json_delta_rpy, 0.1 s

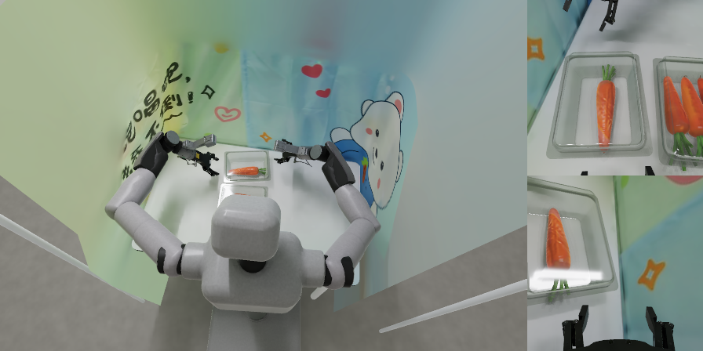R 596 -59 130, 42 63 -65, 89 -15 42, 70. L 507 222 107, 8 -62 -78, -99 -13 -1, 70. Camera -194 -33 1319, 48 3 -87, 7 -100 1

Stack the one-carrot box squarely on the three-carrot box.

{"right": {"position": {"x": 2.0, "y": 0.1, "z": 0.0}}, "left": {"position": {"x": 1.4, "y": -0.1, "z": -0.2}}}
